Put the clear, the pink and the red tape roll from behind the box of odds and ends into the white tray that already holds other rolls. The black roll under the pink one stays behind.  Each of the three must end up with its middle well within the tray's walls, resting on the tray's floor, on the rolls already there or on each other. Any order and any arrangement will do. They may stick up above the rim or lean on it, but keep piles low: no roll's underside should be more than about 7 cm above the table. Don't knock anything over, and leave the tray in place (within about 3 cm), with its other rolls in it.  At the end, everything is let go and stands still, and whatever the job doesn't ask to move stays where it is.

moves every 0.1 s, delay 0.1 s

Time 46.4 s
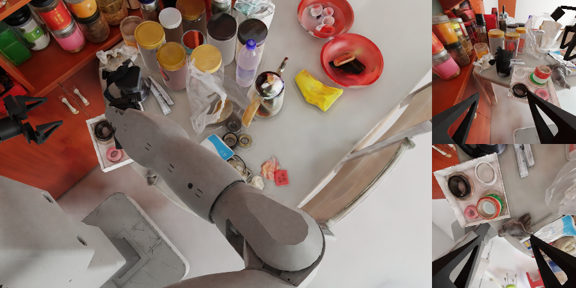C573 R450729325498599510599500517088e526643249 L385727346574537556560500420089e305682217

hold
hold
hold
hold
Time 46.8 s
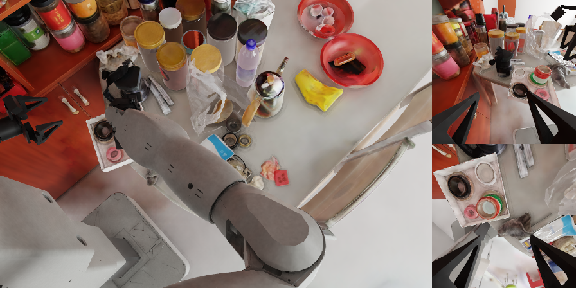C573 R451729325498599510599500517088e526642249 L385727346574537556560500420089e305682217

hold
hold
hold
hold
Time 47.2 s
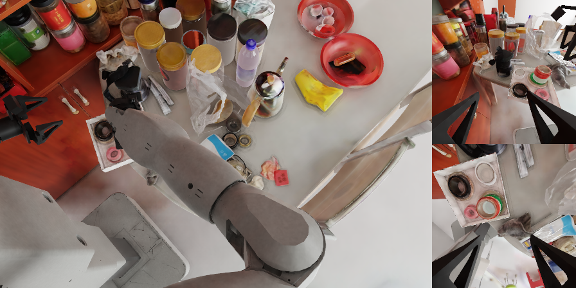C573 R451729325498599510599500517088e526642249 L385727346574537556560500420089e305682217

done
